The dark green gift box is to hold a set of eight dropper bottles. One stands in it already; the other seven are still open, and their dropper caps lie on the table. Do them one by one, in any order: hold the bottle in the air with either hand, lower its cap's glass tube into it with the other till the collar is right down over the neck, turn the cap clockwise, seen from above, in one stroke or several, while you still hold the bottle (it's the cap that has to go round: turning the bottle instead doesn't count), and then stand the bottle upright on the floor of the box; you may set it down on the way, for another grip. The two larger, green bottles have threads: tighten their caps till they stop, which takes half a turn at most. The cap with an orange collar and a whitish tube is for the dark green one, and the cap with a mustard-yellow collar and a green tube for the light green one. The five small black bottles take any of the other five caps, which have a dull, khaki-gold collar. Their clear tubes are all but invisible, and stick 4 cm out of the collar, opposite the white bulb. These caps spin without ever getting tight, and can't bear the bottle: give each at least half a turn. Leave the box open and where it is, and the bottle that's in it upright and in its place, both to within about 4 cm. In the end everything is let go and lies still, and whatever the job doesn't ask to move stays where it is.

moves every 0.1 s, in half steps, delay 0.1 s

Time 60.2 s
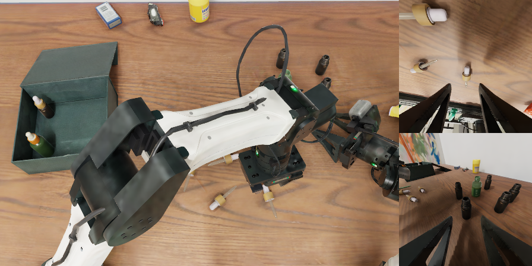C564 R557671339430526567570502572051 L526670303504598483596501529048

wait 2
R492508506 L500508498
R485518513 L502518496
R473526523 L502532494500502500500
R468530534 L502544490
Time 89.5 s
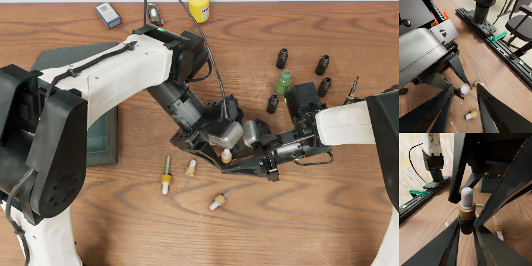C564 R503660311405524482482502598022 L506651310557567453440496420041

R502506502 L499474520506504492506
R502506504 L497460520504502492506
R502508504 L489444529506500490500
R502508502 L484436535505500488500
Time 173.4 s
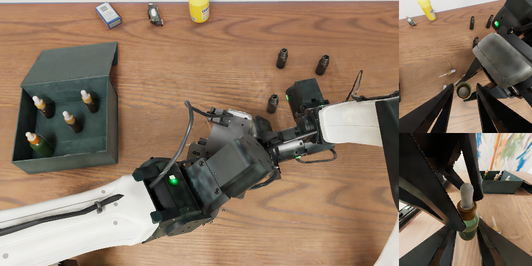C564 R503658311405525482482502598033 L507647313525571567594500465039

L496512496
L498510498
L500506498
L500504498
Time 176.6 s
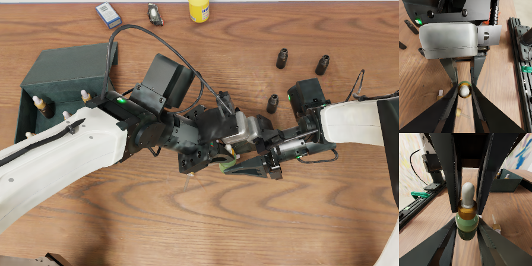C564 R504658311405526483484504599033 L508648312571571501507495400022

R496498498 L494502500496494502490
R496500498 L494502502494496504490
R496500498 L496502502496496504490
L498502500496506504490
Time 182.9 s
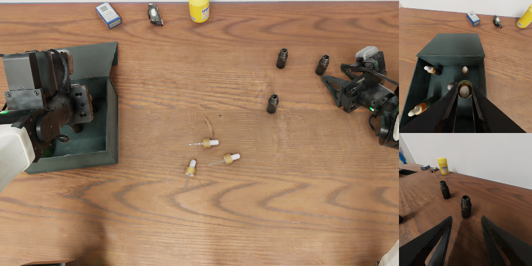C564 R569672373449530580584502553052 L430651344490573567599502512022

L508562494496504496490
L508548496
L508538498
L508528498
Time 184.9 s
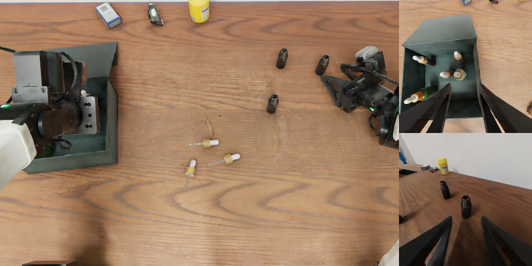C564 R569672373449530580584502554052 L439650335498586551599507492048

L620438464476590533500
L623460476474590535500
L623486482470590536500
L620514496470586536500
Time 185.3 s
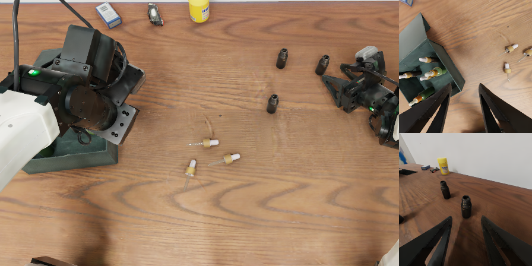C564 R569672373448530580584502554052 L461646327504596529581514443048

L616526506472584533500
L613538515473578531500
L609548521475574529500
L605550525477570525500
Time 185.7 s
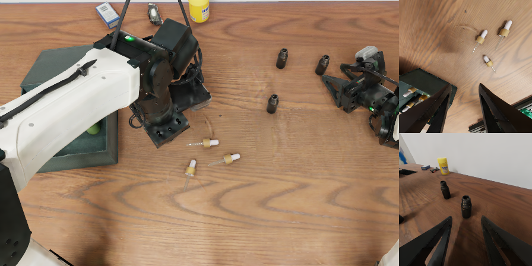C564 R569672373448530580584502554052 L481655327496600508548509413048

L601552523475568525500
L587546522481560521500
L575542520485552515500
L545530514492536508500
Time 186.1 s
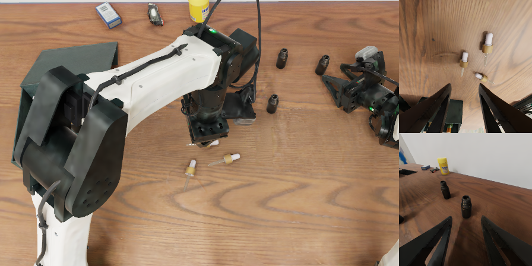C564 R569672373448530580584502554052 L496667329485599495519498402048

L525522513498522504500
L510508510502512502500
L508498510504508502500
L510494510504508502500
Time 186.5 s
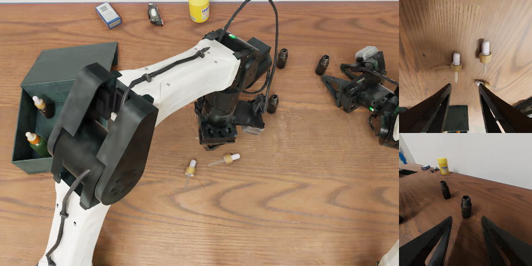C564 R569672373448530580584502554052 L497670329483598494512496401048

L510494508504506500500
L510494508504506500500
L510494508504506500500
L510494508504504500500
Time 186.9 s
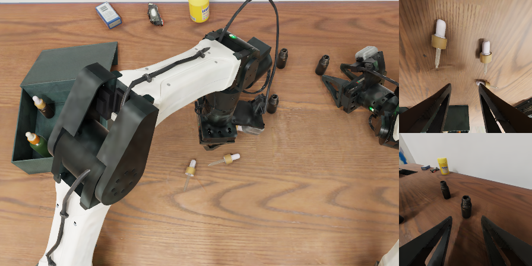C564 R569672373448530580584502554052 L497670329483598495511496401048

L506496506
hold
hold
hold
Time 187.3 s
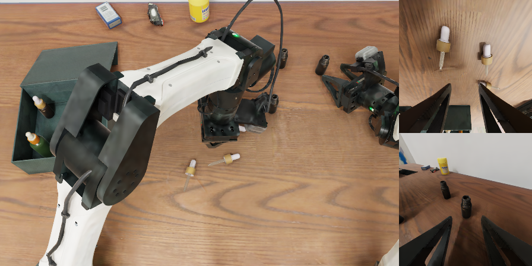C564 R569672373448530580584502554052 L498670330483598496510498400048

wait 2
L508498504500506500500
L516496509500512500500
L531494517500522500500
L539492520498528502500
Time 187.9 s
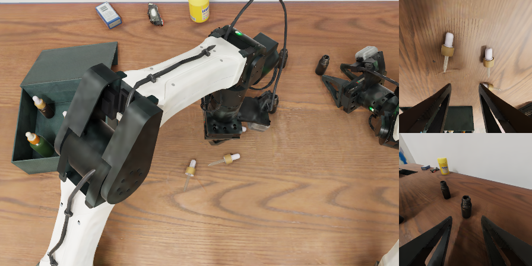C564 R569672373448530580584502554052 L501669332483599498505499400048

L549490526498536502500
L553490529498540502500
L551496530500540500500
L545504528500538500500
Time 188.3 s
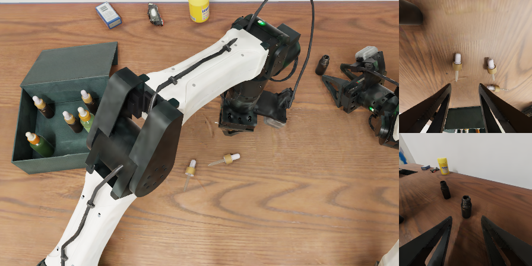C564 R569672373448530580584502554052 L511667338483599501486499401048

L525514515498528502500
L508522506498516502500
L498516498496508502500
L496508496
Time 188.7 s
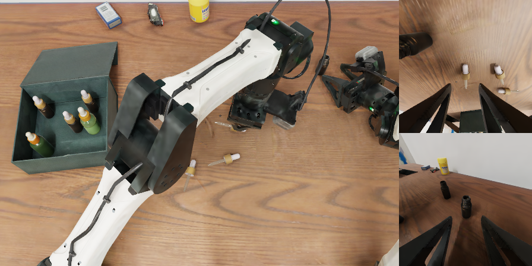C564 R569672373448530580584502554052 L514669340483599503475499403048

L496508496
L496508496
L496508496
L496508496
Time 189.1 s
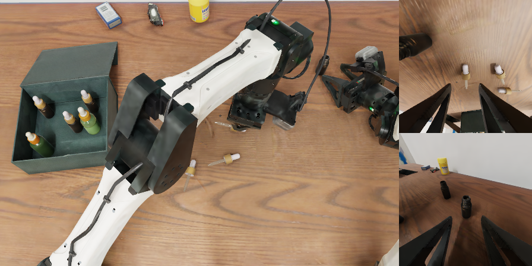C564 R569672373448530580584502554052 L514669340483598503474498403048

L496506496
L496506496
L496506498
L496506498
L496504498
L496504498
L496502498
hold
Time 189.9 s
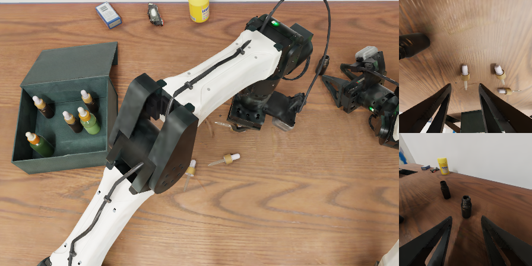C564 R569672373448530580584502554052 L514670339482598502474497403048

hold
hold
R494508508 L498508502
R489516517 L498516502502498500500
R481528527 L498526502
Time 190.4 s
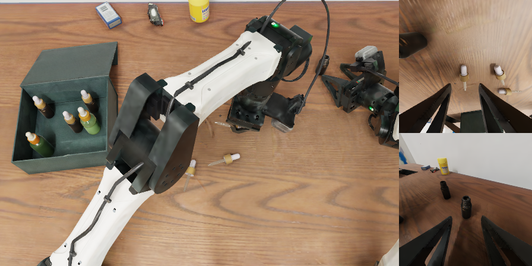C564 R569673373448530580584502554052 L514671339482598502474497403048

R478534535 L496530500502496500500
R482526537 L496526502502494500500
R486516537498506502500 L496522502502494500500
R497506526500508502500 L498520502502494498500
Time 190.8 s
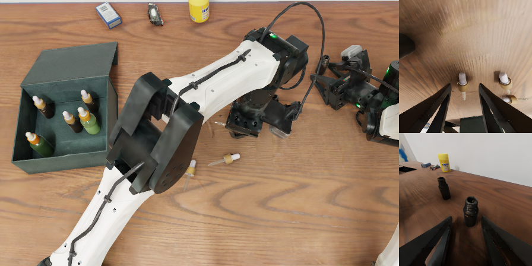C564 R563677379446530578583501556052 L513677339482598502474497403048

R505504516498508502500 L498522502500492500500
R508506508498508502500 L498512502500494500500
R508504506498506502500 L500506504502494498500
R506506504498506502500 L500500504502494498500
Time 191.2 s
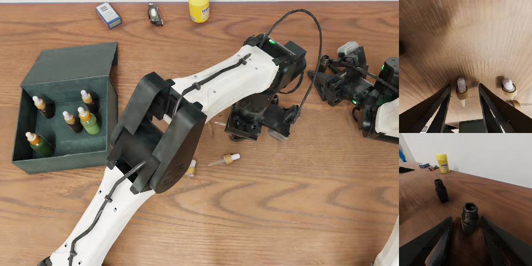C564 R563677380447530579583501556052 L513680338482598501475497403048

R506504504498506502500 L500498504
R506504504 L500496504
R504502502 L500496504
L500496504
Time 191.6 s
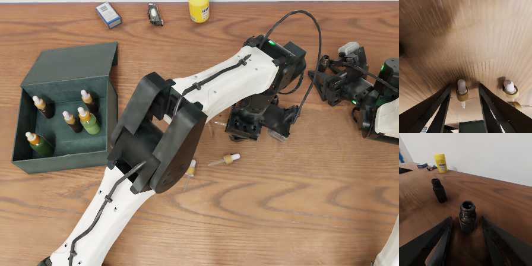C564 R564678380448530580584502554052 L513680338482598501476497403048

L500496504
L500496504
L500496504
L502496502
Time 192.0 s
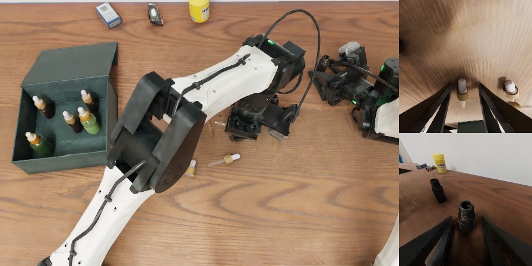C564 R564678381449530580585502553052 L513680339482598501478497403048

L502496502
L502496502
L502496502
L502496502
L502496502
L502496502
L502496502
L502496502
L502496502
L502496502
L502496502
L502496502
L502498502
hold
R500500500500500500460 L502498500502500500461
R500500500500500500460 L502498500502500500461
R500500500500500500479 L500498500500500500482
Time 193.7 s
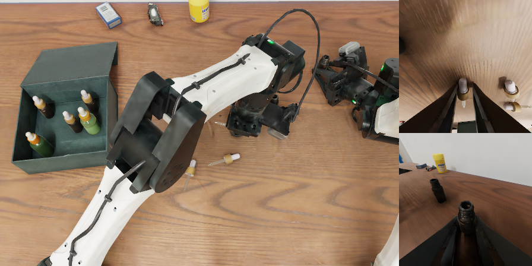C564 R564678381449530580585502553022 L513680339482598501478497403019

R500502500500500500488 L502498500500502500491
R500502500500500500488 L502498500502502500491
R500500500500500500489 L502498500502500500491
R500488498 L498488502
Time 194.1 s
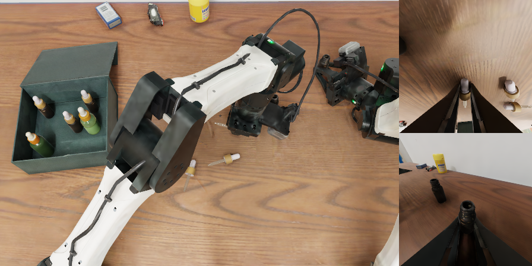C564 R564678381449530580585502553022 L513680339482598502478497403019

R502478496 L496480502
R504456492 L496462506
R505432488 L494446506
R488410465504488498490 L490428506500500494490
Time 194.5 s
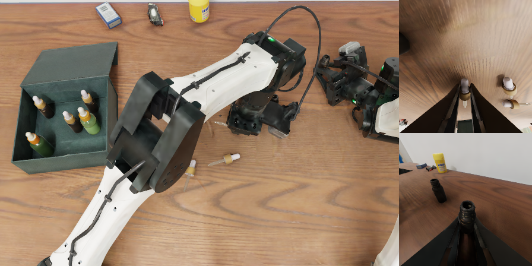C564 R564677379448533579585505553022 L513677339481598501478497403019

R470392449508478498490 L486416505496502490490
R440400427512462497490 L488410495487502475490
R422416410512452497490 L497412482478502459490
R409434396512444499490 L502422456467504440490
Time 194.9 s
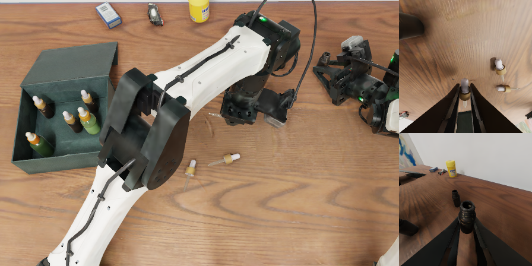C564 R558666370439534572577507563022 L510666340489599497479495402019

R397436393514440499490 L505438432454508428490
R391438391516438499490 L514442421454510416490
R393440389518438499490 L522438419456512408490
R397448389522438501490 L524422417461512402490
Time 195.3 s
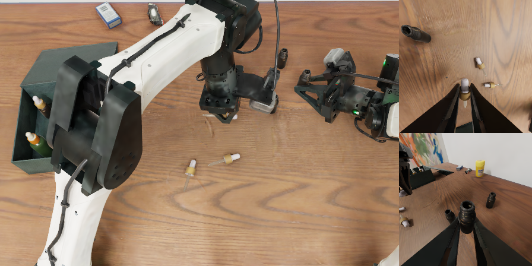C564 R542661353420535550556511582022 L507658333523595479476484404019

R398456387524438503490 L524408419467512395490
R400468387522438503490 L518394423477510391490
R400474387522438505490 L512386425483508391490
R403480391526440505490 L503380430489504390490
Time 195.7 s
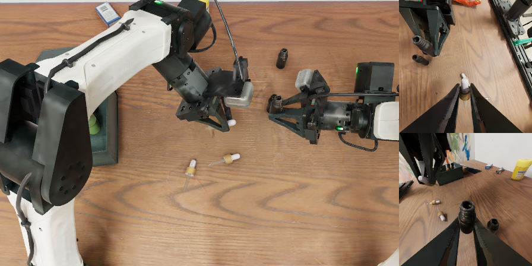C564 R525661335409534522528515595022 L506646323564570469468487406019

R407482396528442507490 L497378434493502392490
R415484404528446509490 L493392438497502404490
R424488414525450511490 L493408444500502414490
R441488431521460511490 L501444448499506434490
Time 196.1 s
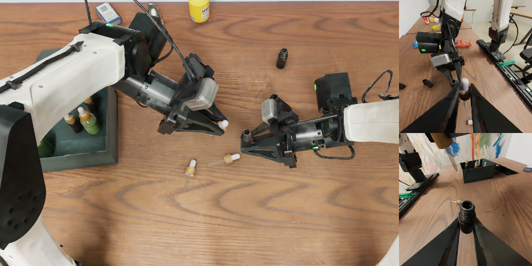C564 R510662319406533496499510600022 L504632316588536470467503406019

R451490448517470511490 L508474454496508452490
R466490470514480509490 L512496461496510468490
R475490473506484510490 L512504467495508480490
R487490483504490508490 L513506471495508486490
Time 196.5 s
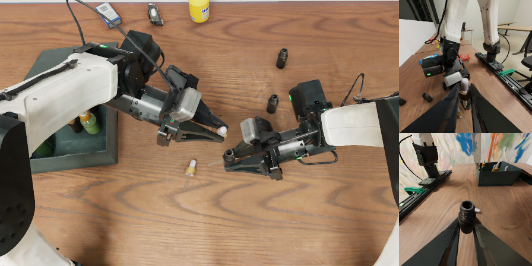C564 R504662312406532485486504599022 L505630312592521468466510407019

R492488490502494508490 L513510469492508490490
R494486496502496508490 L509508476492506490490
R494486496502496508490 L507506480492504492490
R496484496500496508490 L505504482492504492490
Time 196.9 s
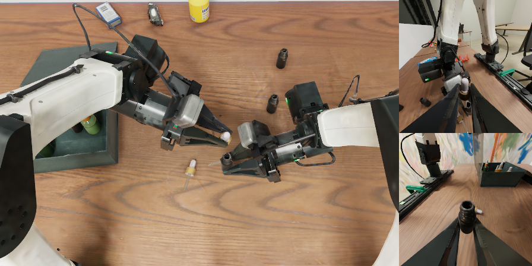C564 R504663311407532484484503599022 L506631311592520467464512408019

R496484498500498508490 L503502482490504492490
R496486500502498506490 L503502482490504494490
R496490498 L503502482490504492490
R498494500 L503504484490502494490
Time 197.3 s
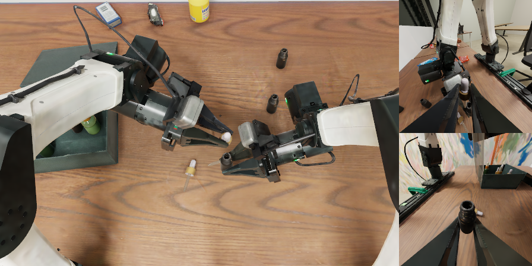C564 R503662310406530483483503598022 L506631310592519466463512408019

R500496500 L502504490492502496490
L500504496
hold
L502498504
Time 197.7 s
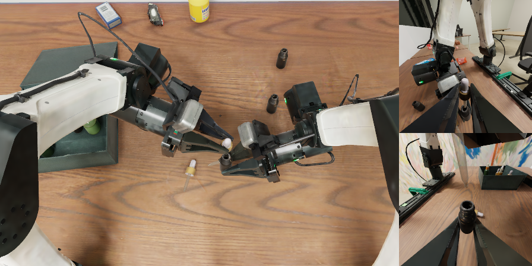C564 R503661310406529482483503598022 L506632308592516464463508408019

L502496504
L500498504
L500498504
L500496504
L500496504
L502498504
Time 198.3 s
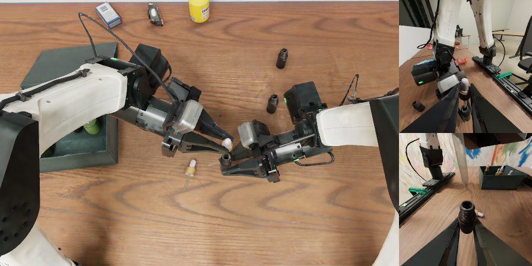C564 R503661310406529482483503598022 L507632308592516464463509408019

hold
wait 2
L500502502496498494490
L498502504493498486490
L496504500487500485490
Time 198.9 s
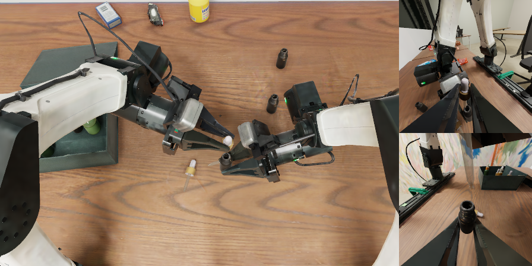C564 R503661310406529483483503598022 L507631309593514465463512408019

L494510498483500483490
L494506500493498486490
L496494504503498488490
L496490502504498492490
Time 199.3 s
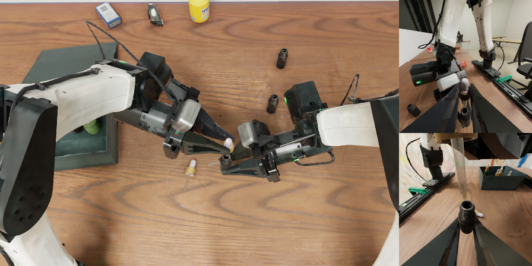C564 R503661310406529483483503598022 L507633309593506463463506407019

L496494502502498494490
L496496502
L496496502
L496498500
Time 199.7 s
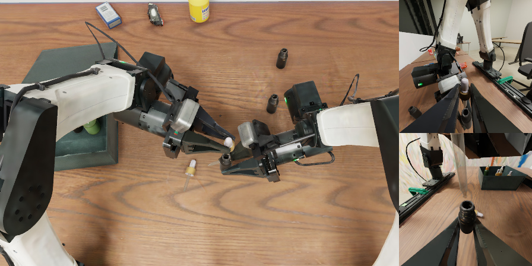C564 R503661310406529483483502598022 L507632309593505463463508407019

L496498500
hold
hold
hold
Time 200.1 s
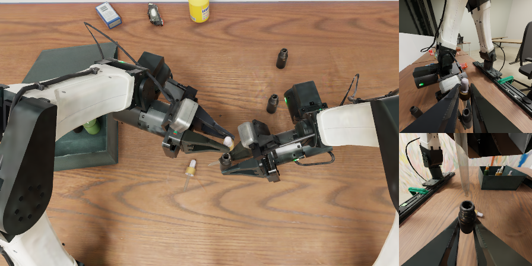C564 R503661310406529483483502598022 L507632309593505464463509407019

hold
R502500500 L500508498
R504500502 L500518500494500500490
L500518498494500500490
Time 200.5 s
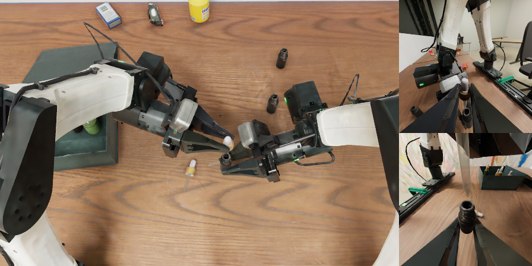C564 R503661310406529482482503598022 L507632309593505464463509407019

L500516498494500502490
L500510498
L500508498
L500508498
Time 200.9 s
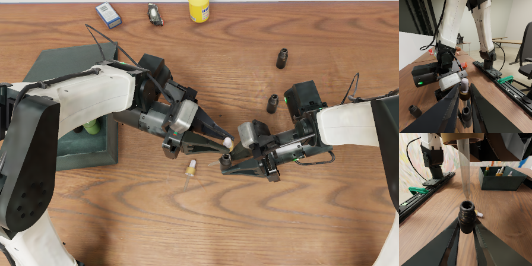C564 R503661310406529482482502598022 L507633309593505464463508407019

L500508498
L500506500
L500506500
L500504500
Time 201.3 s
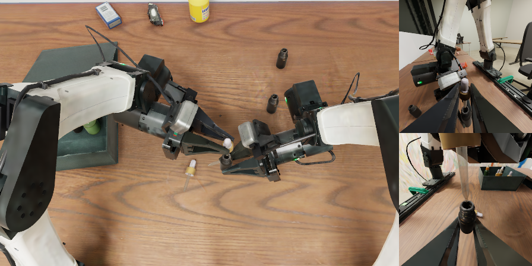C564 R503661310406529482482502598022 L507634309593505464463507407019

L500504500
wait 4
L500506500498500500490
L500512502496500500490
L500514502
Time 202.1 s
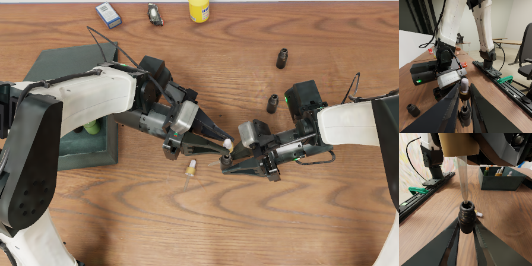C564 R503661311406529482482502598022 L507635309593505464463505407019

L500514502494500500490
L500512502496500500490
L500508502
L500508504498500500490
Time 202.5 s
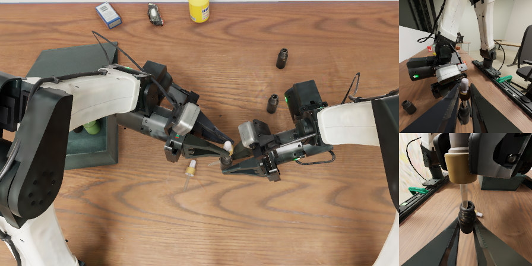C564 R503661311406529482482502598022 L507638309593504463463501407019

L500508504496500500490
L500510504
L502510504
L502510504
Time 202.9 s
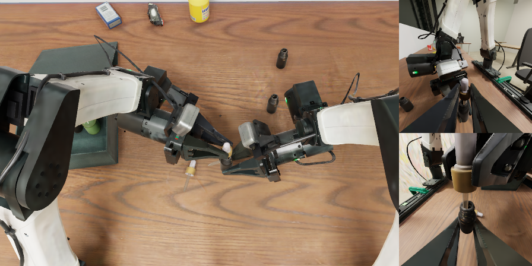C564 R503661310406529482482502598022 L507640309593503464464498407019

L502510504
L502512504
L502516502
L504516502
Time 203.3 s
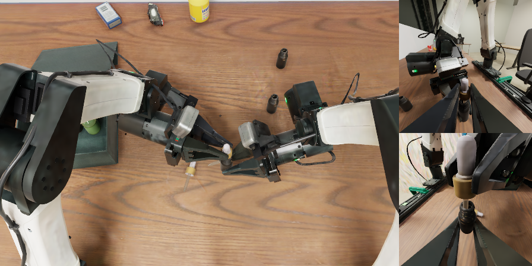C564 R503661310406530482482502598022 L507642310593501464464498407019

L502518502504502504490
L502520502504502504490
L502520500504502506490
L502520500504502504490
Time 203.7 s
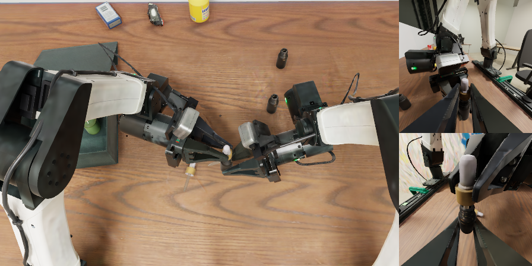C564 R503661310406530482482502598022 L507644310593501464464497407019

L500520498504502504490
L500520498
L500522498
L500522498
